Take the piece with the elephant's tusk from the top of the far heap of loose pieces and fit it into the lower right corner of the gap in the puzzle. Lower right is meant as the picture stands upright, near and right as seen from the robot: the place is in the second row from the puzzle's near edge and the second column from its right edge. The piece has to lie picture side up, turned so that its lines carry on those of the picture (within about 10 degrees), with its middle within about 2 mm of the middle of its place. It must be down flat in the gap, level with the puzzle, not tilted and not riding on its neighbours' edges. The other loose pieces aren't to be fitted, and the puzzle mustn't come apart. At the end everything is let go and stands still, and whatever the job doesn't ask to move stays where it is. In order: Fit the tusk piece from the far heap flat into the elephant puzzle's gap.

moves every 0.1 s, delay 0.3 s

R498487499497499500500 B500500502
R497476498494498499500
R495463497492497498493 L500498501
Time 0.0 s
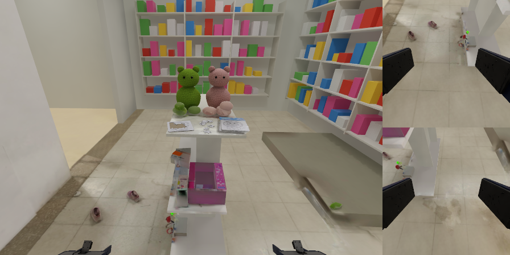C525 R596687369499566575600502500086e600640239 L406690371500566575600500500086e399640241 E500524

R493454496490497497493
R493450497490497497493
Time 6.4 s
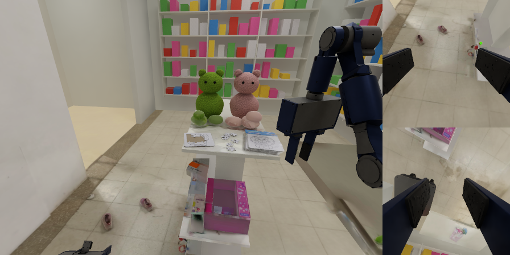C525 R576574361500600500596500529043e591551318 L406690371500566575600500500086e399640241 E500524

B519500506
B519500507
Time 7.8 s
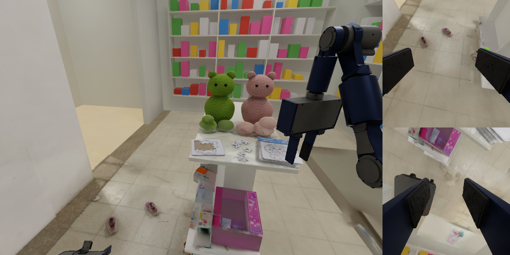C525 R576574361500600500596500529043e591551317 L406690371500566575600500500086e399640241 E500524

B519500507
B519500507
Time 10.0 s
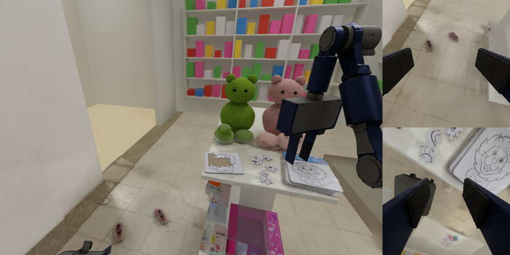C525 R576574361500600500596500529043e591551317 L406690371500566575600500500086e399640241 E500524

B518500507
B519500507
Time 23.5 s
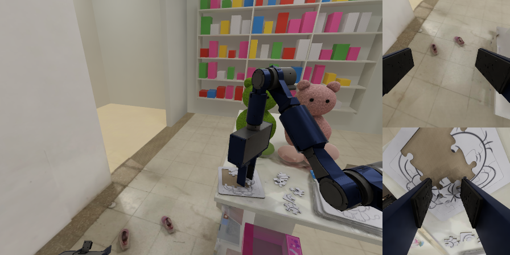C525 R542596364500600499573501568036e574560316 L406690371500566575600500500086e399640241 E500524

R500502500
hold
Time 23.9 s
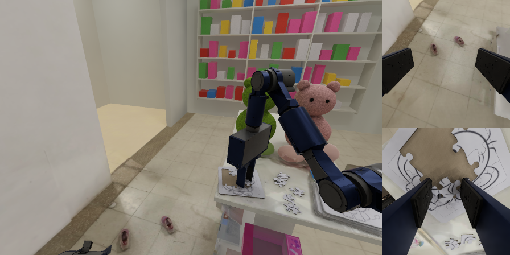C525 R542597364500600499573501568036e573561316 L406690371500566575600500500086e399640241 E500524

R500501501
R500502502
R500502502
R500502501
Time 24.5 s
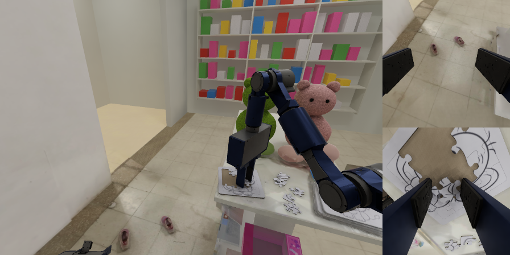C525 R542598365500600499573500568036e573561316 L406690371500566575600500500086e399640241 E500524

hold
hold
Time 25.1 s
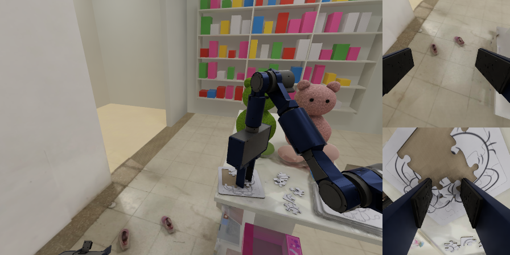C525 R542598365500600499573501568040e573561316 L406690371500566575600500500086e399640241 E500524

hold
hold
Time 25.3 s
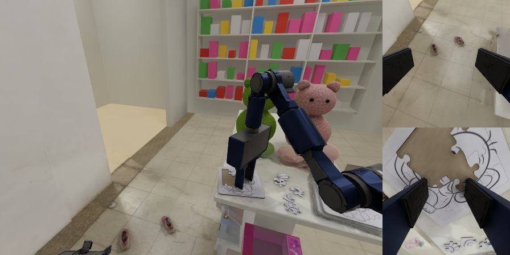C525 R542598365500600499573501568047e573561316 L406690371500566575600500500086e399640241 E500524

hold
hold
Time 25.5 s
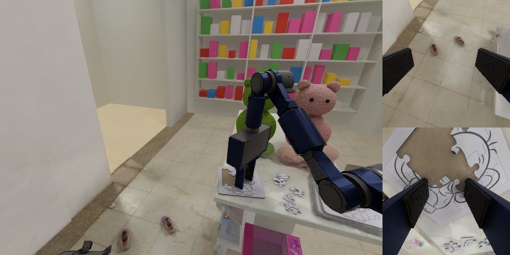C525 R542598365500600499573501568046e573561316 L406690371500566575600500500086e399640241 E500524

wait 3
R501489499
R501478498
R503469493500500500511
R505464488500500500511
R508466481500500500514
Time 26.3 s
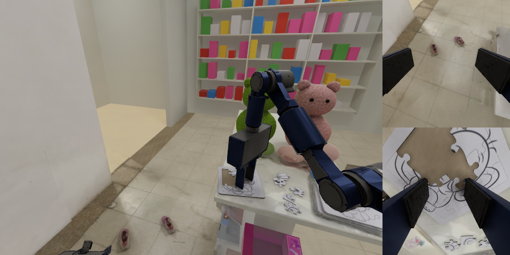C525 R542596364500600499574501568046e573559316 L406690371500566575600500500086e399640241 E500524

R509469476500500500512
R506483486
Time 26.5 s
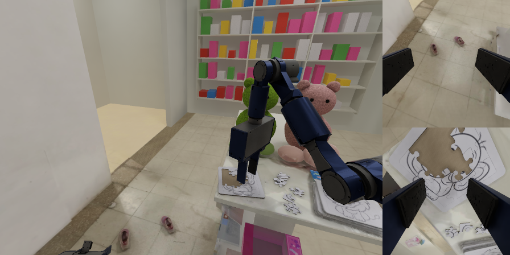C525 R543589362501600498574501568055e573555315 L406690371500566575600500500086e399640241 E500524

R502496497
hold
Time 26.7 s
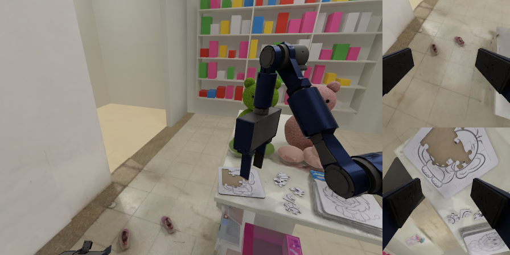C525 R544581358501600499573500568066e574552315 L406690371500566575600500500086e399640241 E500524

hold
hold
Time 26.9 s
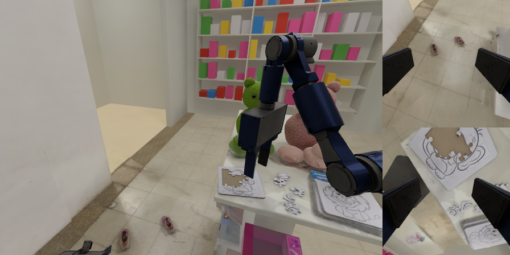C525 R545578356501600499573500568068e575552316 L406690371500566575600500500086e399640241 E500524

hold
hold
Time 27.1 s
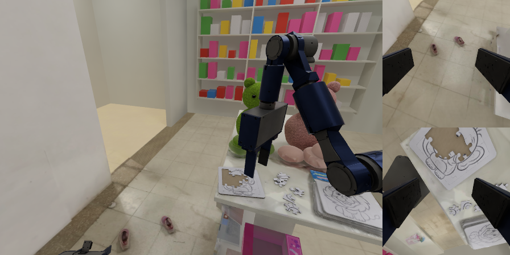C525 R545578356501600499573500568068e575552316 L406690371500566575600500500086e399640241 E500524

hold
hold
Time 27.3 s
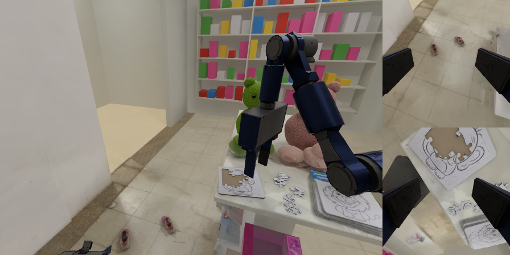C525 R545578356501600499573500568068e575552316 L406690371500566575600500500086e399640241 E500524

hold
hold
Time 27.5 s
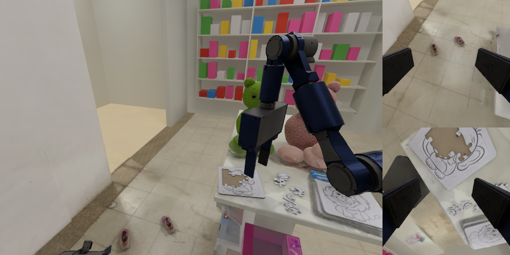C525 R545578356501600499573500568068e575552316 L406690371500566575600500500086e399640241 E500524

hold
hold
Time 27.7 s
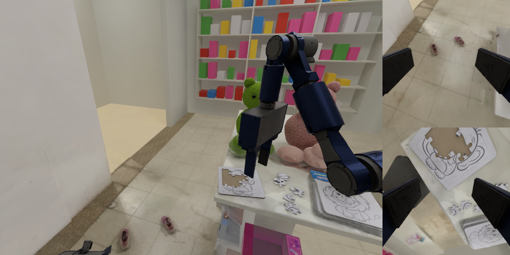C525 R545578356501600499573500568068e575552316 L406690371500566575600500500086e399640241 E500524

hold
hold
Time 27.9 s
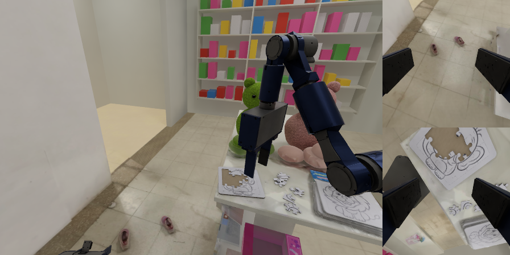C525 R545578356501600499573500568068e575552316 L406690371500566575600500500086e399640241 E500524

done
